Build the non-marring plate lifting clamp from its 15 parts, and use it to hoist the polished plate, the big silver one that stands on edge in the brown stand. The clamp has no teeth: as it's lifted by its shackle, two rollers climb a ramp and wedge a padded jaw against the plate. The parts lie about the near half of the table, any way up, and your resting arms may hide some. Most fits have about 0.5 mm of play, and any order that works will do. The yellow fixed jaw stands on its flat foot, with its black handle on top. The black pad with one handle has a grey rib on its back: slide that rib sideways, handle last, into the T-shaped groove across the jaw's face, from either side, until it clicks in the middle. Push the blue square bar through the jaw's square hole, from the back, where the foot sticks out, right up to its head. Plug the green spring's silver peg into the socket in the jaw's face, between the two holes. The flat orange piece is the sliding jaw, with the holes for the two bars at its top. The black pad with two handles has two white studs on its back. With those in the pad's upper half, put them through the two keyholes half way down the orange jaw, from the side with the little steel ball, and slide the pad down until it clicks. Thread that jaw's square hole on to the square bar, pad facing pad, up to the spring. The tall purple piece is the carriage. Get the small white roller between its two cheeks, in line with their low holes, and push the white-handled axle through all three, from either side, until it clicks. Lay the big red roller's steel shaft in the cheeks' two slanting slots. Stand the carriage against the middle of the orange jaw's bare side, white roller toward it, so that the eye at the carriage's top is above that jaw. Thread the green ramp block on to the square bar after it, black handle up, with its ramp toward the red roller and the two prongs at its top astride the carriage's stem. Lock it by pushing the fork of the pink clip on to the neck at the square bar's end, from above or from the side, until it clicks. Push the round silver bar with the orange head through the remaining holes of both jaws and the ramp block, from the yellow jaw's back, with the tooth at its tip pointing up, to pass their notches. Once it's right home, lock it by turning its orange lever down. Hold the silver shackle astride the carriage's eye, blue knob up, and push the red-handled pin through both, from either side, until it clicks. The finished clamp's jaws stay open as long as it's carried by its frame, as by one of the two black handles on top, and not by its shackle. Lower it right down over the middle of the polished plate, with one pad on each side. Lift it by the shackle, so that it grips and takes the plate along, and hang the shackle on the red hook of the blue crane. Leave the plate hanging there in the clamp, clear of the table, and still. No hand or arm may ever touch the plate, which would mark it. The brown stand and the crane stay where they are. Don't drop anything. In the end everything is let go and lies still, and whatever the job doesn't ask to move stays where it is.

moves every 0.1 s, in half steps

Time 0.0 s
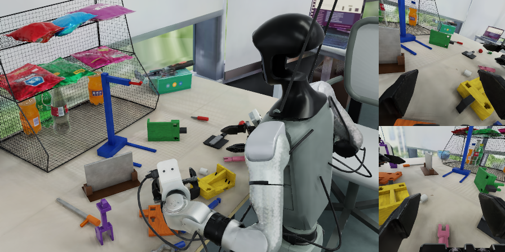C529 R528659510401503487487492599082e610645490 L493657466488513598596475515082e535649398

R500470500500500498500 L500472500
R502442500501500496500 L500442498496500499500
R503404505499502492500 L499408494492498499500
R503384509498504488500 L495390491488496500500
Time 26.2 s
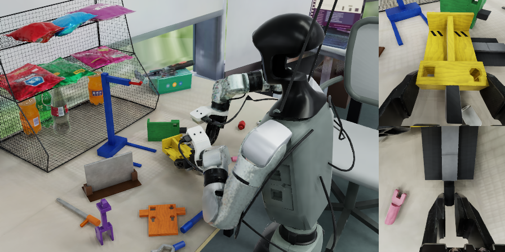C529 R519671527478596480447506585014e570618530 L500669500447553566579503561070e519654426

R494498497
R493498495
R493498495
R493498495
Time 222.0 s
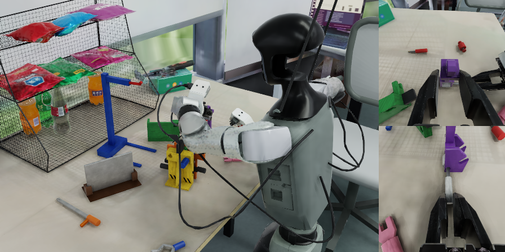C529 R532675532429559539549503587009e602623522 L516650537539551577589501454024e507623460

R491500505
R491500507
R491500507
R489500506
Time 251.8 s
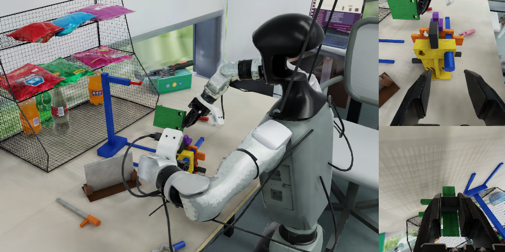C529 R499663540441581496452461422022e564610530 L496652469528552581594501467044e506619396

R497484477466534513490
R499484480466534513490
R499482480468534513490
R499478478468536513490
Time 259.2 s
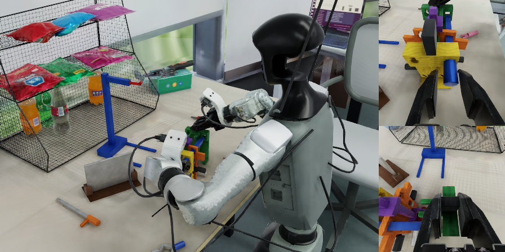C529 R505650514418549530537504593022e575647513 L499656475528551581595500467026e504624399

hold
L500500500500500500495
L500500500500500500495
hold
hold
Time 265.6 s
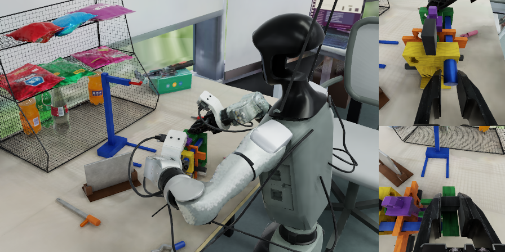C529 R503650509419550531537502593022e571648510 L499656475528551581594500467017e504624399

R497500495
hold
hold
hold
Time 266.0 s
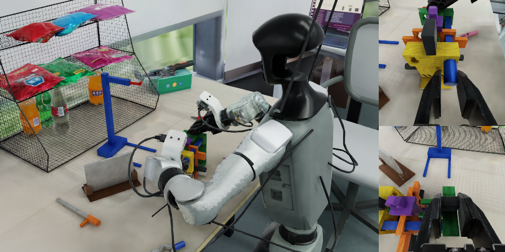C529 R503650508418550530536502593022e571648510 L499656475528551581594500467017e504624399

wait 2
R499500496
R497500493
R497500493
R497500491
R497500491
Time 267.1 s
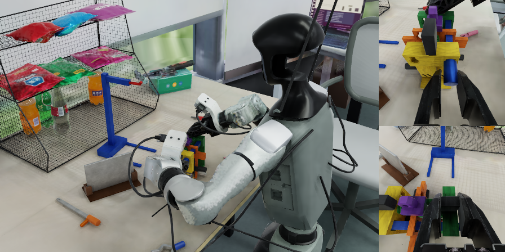C529 R501650505419550530536502593022e568649508 L499656475528551581594500467017e504624399

R496500489
R497500493
hold
hold
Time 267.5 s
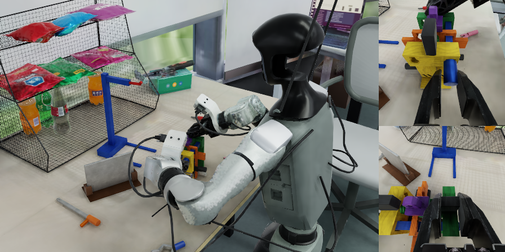C529 R501650504419550530536502593022e567649508 L499656475528551581594500467017e504624399

hold
R500500500500502502514
R500500500500502500507
R500500500500500500505
R502504502
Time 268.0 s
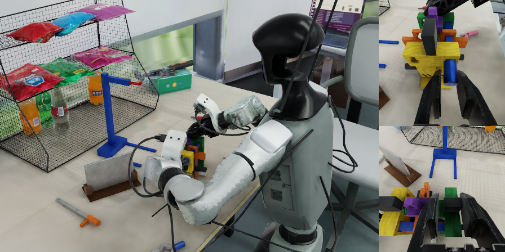C529 R500649503418549530536503593029e567649507 L499656475528551581595500467017e504624399

R502504500
R502502502
hold
R510476499
R516450498
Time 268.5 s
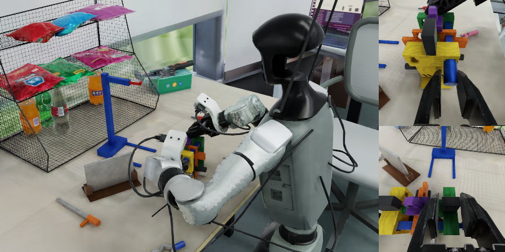C529 R501647504418549531536502593029e567648509 L499656475528551581595500467017e504624399

R511444496510488503526
R505462495518478505526
R501480490521468505515e518466541
R501482496527466506500e526466542
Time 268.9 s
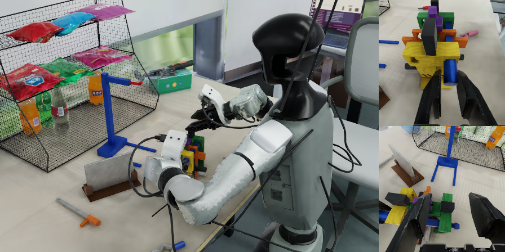C529 R502641503414545525525494597054e566642516 L499656475528551581595500467017e504624399

R502482500531468507500
R501482496531468507500
R501482504533468507500
R503484507533470507500
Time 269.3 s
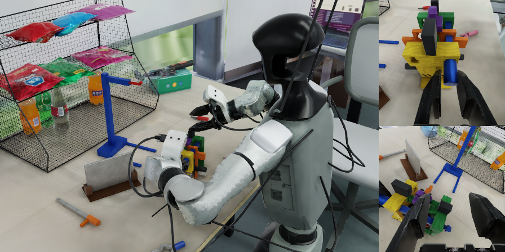C529 R504639502409539512502474596054e572637522 L499656475528551581595500467017e504624399

R503488509534470505500
R502486510533472507500
R502486510534470505500
R503486509534470505500
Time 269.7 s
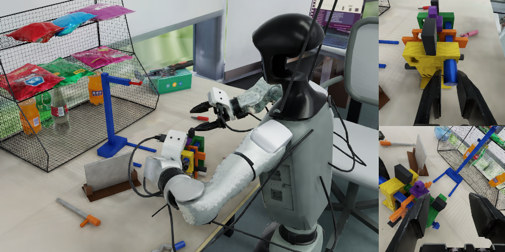C529 R505639504407537502484455588054e580631526 L499656475528551581595500467017e504624399

R501488508534468505500
R501490506532468505500
R501490508534468503500
R501490508534468503500e531446509
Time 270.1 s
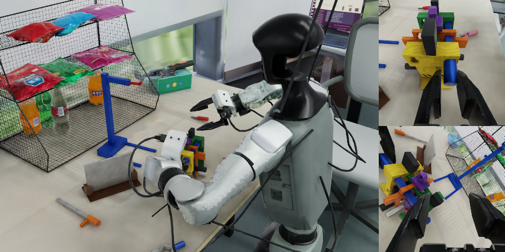C529 R506639504408539490467440573054e587623528 L499656475528551581595500467017e504624399

R503494509532466501500e526448504
R503496509530466500500
R501496506530466500500
R502498510533466499500
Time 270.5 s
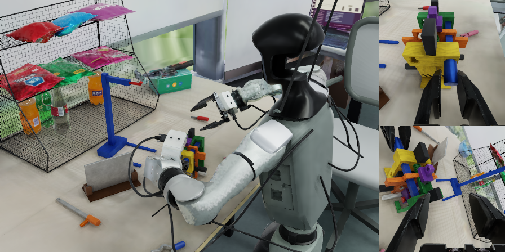C529 R508640505413543478452430553054e591615529 L499656475528551581595500467017e504624399

R506500513533466497500
R506500515533466497500
R506502513531464496500
R508502515533464495500
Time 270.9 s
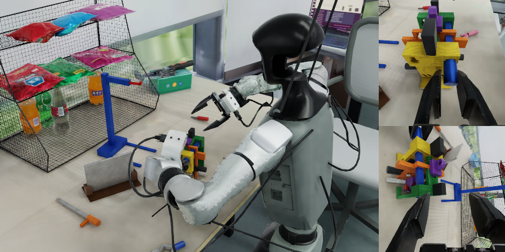C529 R509641506421551467440425528054e591613529 L499656475528551581595500467017e504624399

R510504518533464495500
R511506518533466495500
R511508518531466495500
R512508516529466494500
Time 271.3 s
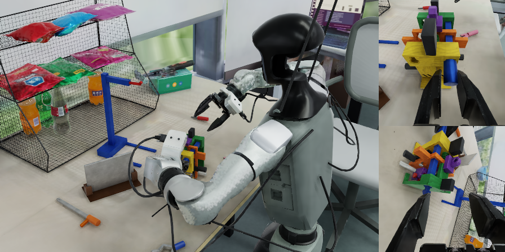C529 R512643508431561461434425499054e589612530 L499656475528551581595500467017e504624399

R514508516529464496500
R516508516529464496500
R518510515529464496500
R518510515529466496500
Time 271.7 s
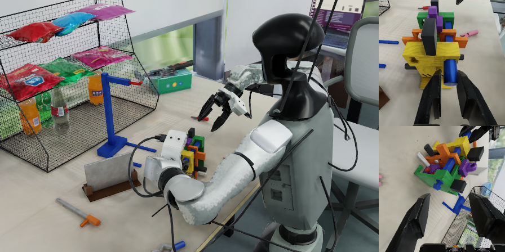C529 R515646509443570457434430472054e585613530 L499656475528551581595500467017e504624399

R520510515529466496500
R520510515531466496500
R524512514531466498500
R524512514531466498500
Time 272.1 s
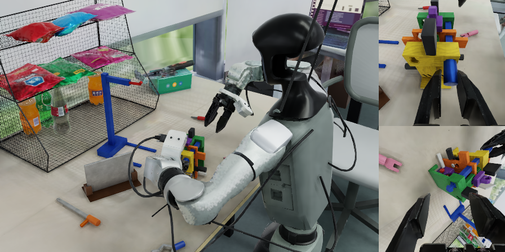C529 R518648510454578458440438449054e583613531 L499656475528551581595500467017e504624399

R527512512531466498500
R527510512530466500500
R531512511530466500500
R531512511532466501500
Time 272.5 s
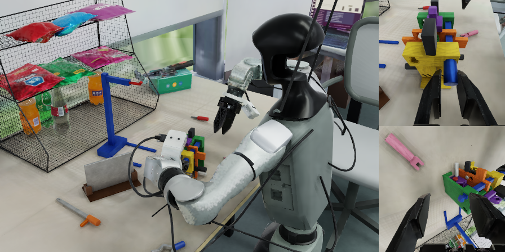C529 R525652511466587465455452425054e582613531 L499656475528551581595500467017e504624399

R531510509532466503500
R531508509534466505500
R535510507534468505500
R537512508534468505500
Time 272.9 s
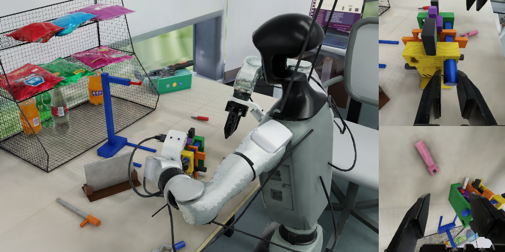C529 R531655512472593475473468409054e584612531 L499656475528551581595500467017e504624399

R538512506534470505500
R538512506536470505500
R538512506536470505500
R533512507532474505500
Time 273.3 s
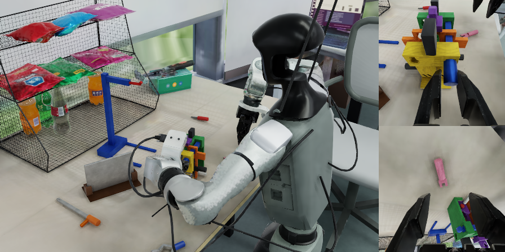C529 R539659512475596488491486401054e588612530 L499656475528551581595500467017e504624399

R525508508526480504500
R517508507520486503500
R511510508516492504500
R507510507512494504500
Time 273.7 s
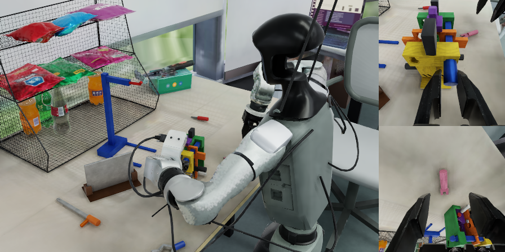C529 R543661511475597496501496400054e591612529 L499656475528551581595500467017e504624399

R505508509510496503500
R503508507510496503500
R505512505508496501500
R505510505508496501500
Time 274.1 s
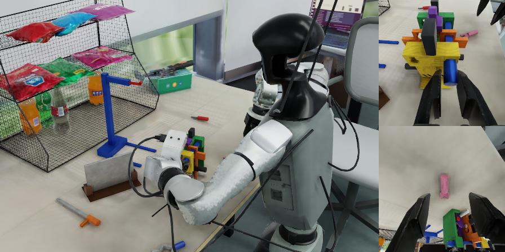C529 R545664511474597499505500400054e592614529 L499656475528551581595500467017e504624399

R501504506506500501500
R499500506
R497498506
R499500506
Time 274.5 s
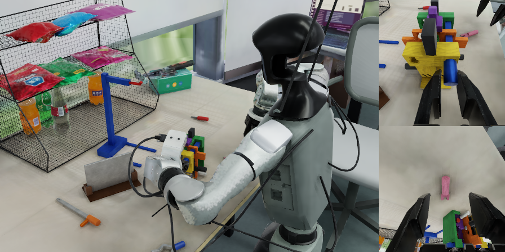C529 R545664511474597501505502400054e592614529 L499656475528551581595500467017e504624399

R497498506
R497498506
R499498504
hold
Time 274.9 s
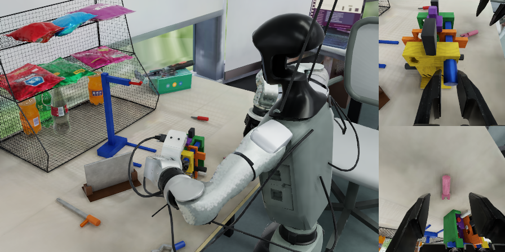C529 R545664512474596501505502400054e592614529 L499656475528551581595500467017e504624399

hold
hold
hold
R494520501500500500478
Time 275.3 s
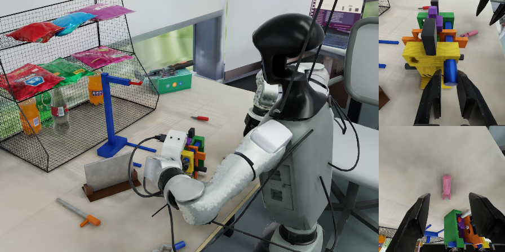C529 R544664512473596501505503400050e592614529 L499656475528551581595500467017e504624399

R490536501498498500478
R492534501498498498488
R495530503
R496526501
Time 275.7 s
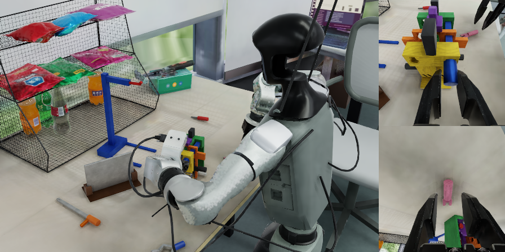C529 R543669512474597500505502400033e590619528 L499656475528551581594500467017e504624399

R494526499
R498518500
R498516498
R496516497
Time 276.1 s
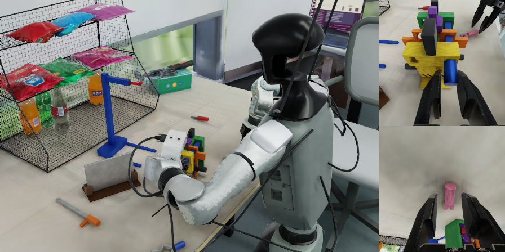C529 R542672513474597501504502400033e590622528 L499656475528551581594500467017e504624399

R497516495e498500502
R496516497e498498502
R496516497
R495512493
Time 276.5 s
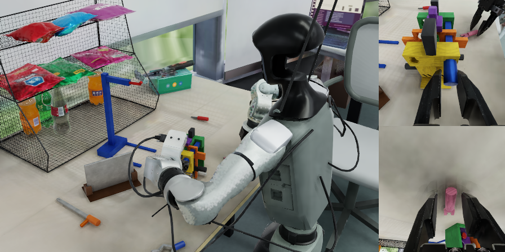C529 R542675513475597501505502400033e589623528 L499656475528551581594500467017e504624399

R497506495
R499504496
R499502496
R499502496
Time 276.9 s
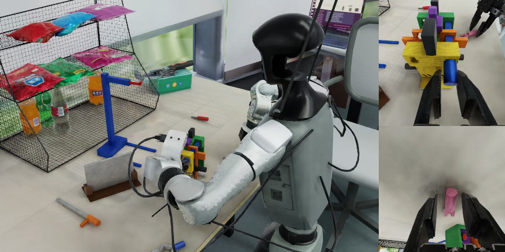C529 R541676513475597501504502400033e589623528 L499656475528551581594500467017e504624399

R499500496500498502467
R501500496500498502467
R500500500500500500481
R500500502500500500486
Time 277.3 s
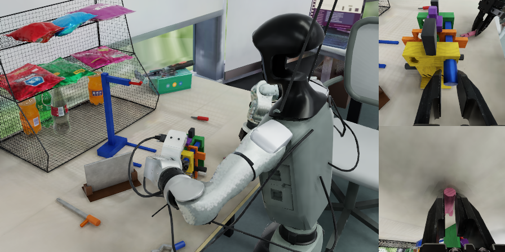C529 R541676512474596500505501400014e589623528 L499656475528551581594500467017e504624399

R502500502500500500486
R502500500500500500486
hold
hold
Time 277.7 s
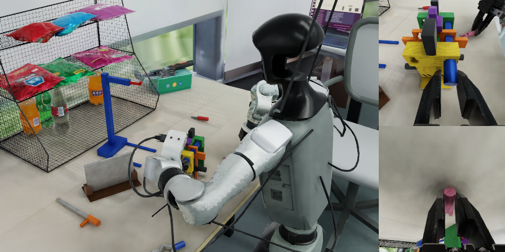C529 R541676512474596500505501400014e589623528 L499656475528551581594500467017e504624399

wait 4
R500478500498502498490
R500456500
R501460490483512489490
R503480482470520481490
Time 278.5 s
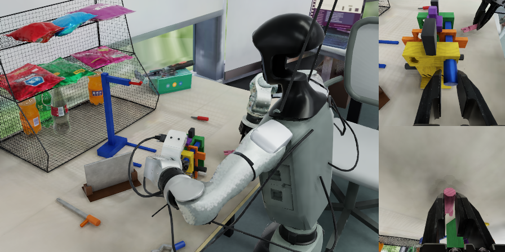C529 R541670513477597499502499400014e588619529 L499656475528551581594500467017e504624399

R501492482465528477490
R500494486465530475490
R498492484465532475490
R496490485465532477490
